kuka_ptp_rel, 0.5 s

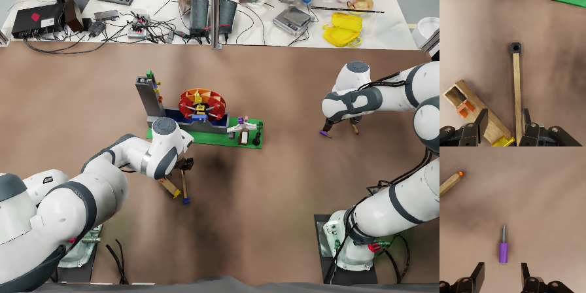R joints 20 3 -14 -147 -8 147 128, 432 -500 83, -5 -9 -99, -89 46 0, 47. L joints 32 -35 -100 -145 -55 135 -31, 202 150 73, -2 1 -100, 14 -99 -1, 48. Camera -186 -5 1092, 45 -1 -90, 1 -100 2

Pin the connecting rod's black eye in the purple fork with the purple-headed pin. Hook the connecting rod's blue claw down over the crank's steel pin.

R: PTP_REL {A1 -1.09, A2 0.11, A3 1.00, A4 0.08, A5 -0.19, A6 0.02, A7 0.06}
R: GRIP(47.1)
L: PTP_REL {A1 0.98, A2 -0.40, A3 -1.51, A4 0.13, A5 -0.77, A6 0.62, A7 -0.22}
L: GRIP(47.7)
